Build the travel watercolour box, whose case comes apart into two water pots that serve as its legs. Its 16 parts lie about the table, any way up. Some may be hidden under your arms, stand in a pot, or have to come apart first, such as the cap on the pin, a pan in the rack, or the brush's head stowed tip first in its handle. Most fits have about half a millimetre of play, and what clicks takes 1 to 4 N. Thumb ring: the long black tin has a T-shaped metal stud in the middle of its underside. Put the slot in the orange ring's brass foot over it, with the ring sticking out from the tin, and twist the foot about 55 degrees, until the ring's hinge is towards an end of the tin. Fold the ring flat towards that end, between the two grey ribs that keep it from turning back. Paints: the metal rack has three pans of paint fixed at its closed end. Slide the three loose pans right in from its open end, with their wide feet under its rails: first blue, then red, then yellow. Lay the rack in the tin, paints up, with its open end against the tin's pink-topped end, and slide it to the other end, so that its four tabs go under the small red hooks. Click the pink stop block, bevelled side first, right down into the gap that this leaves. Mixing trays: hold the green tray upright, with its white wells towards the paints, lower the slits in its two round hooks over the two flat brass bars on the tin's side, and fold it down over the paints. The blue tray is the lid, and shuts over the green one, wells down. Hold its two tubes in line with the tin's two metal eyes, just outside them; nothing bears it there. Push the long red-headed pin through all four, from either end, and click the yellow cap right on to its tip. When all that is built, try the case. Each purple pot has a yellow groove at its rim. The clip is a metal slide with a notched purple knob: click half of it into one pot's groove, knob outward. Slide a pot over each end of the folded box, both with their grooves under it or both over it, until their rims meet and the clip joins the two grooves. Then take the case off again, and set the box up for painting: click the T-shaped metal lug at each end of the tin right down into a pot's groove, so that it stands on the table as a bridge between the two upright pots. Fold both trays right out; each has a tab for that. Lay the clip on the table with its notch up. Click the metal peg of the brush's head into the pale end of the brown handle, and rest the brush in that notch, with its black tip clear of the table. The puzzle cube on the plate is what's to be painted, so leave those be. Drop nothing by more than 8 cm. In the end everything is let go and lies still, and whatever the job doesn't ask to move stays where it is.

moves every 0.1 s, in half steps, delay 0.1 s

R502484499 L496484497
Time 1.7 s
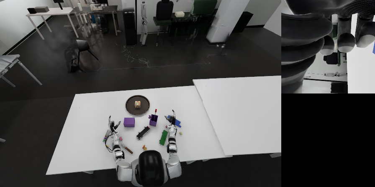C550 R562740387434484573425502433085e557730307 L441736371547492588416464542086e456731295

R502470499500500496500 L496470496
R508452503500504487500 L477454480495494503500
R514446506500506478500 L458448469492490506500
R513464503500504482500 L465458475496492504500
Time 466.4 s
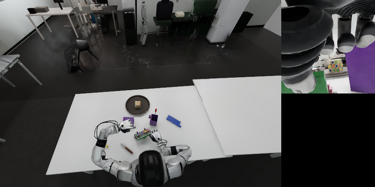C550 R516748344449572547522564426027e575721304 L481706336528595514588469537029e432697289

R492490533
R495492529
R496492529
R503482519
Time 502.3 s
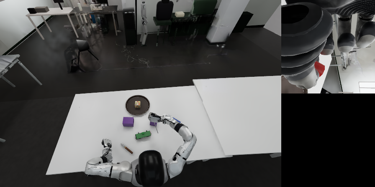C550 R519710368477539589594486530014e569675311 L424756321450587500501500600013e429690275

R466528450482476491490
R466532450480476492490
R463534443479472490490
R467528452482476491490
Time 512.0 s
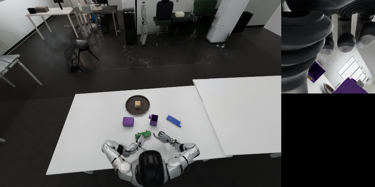C550 R534749343461556573583555502062e583707302 L495751330470585544585504552013e445702306

R525496514489526514500 L572496511500530500490
R525496514489526514500 L574498515500530500490
R528498515487528515500 L580500514500532500490
R528500515487528515500 L573502513500528500490
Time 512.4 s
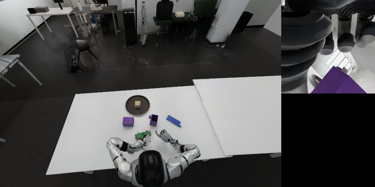C550 R539749345469557576578561486062e584708300 L508752331478585548594505535013e452702311

R529498517486530516500 L572506514501526502490
R531498518486532516500 L577510515502528499490
R525498514487526513500e508506485 L561506515502522499490
R528500515486528516500e508506485 L540512514502514499490
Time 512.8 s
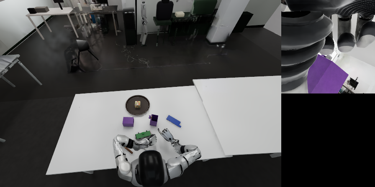C550 R544749348477561576569565468062e585708299 L521755333486585551598506518013e461703315

R529496519485532519500 L533518508502512499490
R535496525483536520500 L525518505501508497490
R538498523481538521500 L511514504
R540500523479538521500 L505510502
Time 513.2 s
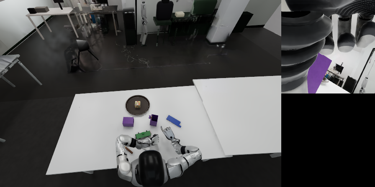C550 R550748352486566573554567450062e586708297 L525759334489585552599505512013e465705315

R542502522479538521500 L509508500
R540502523477538520500 L509508500
R540502523477538520500 L510506502
R539502521478538522500 L507500501
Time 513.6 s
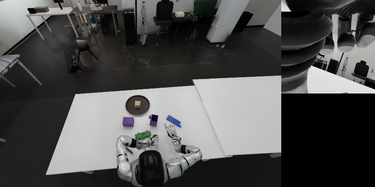C550 R557749356494575566533564431062e586708296 L525761334489585552599505512013e466707315

R538500523479536521500 L506500499
R537500526479536521500 L505500497
R540498527479536521500 L504500498
R542500526480538523500 L504500496
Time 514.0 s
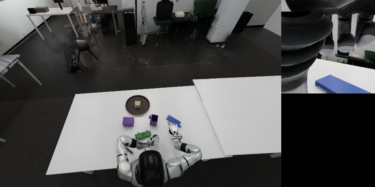C550 R563750360498583556509556418062e586707297 L526761334490585552599504512013e466707315

R540502527480536523500 L504500496
R538502528480536523500 L504500498500500500520
R539502530480536523500 L504500498500500500520
R538504528481536525500 L502500499500500500512
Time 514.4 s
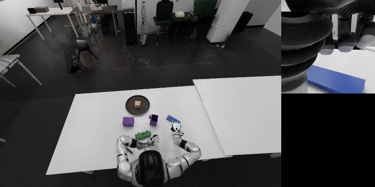C550 R570751365498589545484544412062e585706299 L526762334490585552599505512019e466707315

R539504530481536525500 L504494503
R542504531481534525500 L502494504
R541504529483532524500 L502494504
R532502520489524519500 L501496502
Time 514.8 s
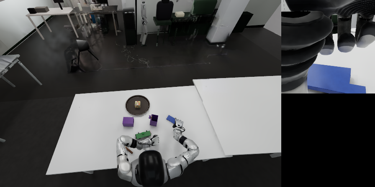C550 R577753369494594533460528413062e583706303 L526762334490585552599505512025e466708315

R525502519492520515500 L501496502
R522502518493518512500 L501496502
R521502519495516512500
R518500513496514511500
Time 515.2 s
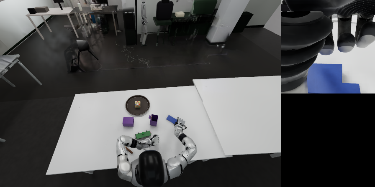C550 R581755372490596527448518417062e580707306 L526762334490585552599505512025e466708315

R511502513499510507500
R506504513501506506500
R504506513501506506500
R506506513501506506500
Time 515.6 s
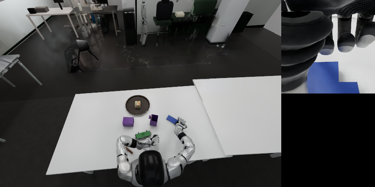C550 R583757374488596526442514419062e578708307 L526761334490585552599504512025e466708315

R504500509
R503494505
R500492504
R498492505
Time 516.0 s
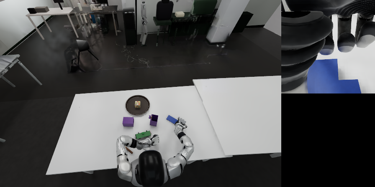C550 R584758374487596525440513421062e577709308 L526761334490585552599504512025e466707315

R500492504
R498492505
R497494504
R499496503
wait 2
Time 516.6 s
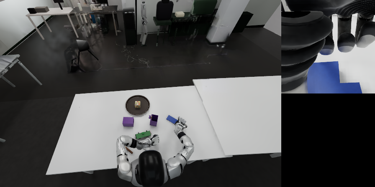C550 R584757375486596526440513421062e577709308 L526761334490585552599504512025e466707315

L503488492
L503474483
L500466478497496499500
L497466475496494496500
L486468476488488490500
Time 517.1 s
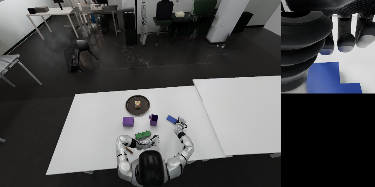C550 R584757375487596526440513421062e577709308 L526757332490585552599505512025e465705315

L475470477481482485500
L465476479475474481500
L460484477470472479500
L459486480469472478500
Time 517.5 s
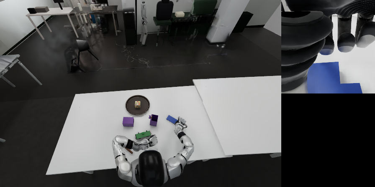C550 R584757375487596526440513421062e577709308 L520752329492590542597498524025e458704313

L459488485469472478500
L462492486471474477496
L462494486471472477500
L460496486471472477500
